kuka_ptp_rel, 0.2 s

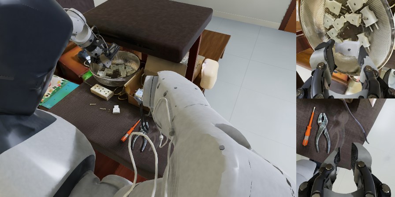R joints 96 -57 -72 -131 61 17 37, 358 -196 140, 39 14 -91, 34 -94 0, 19. L joints -63 -74 76 -87 15 -33 3, 556 194 130, 42 -23 -88, -89 10 -45, 40. Camera -81 -367 714, 62 33 -71, 47 -88 0

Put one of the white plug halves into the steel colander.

R: GRIP(20.1)
L: PTP_REL {A1 5.05, A2 2.00, A3 -1.11, A4 4.65, A5 -0.81, A6 0.46, A7 0.87}
L: GRIP(27.0)
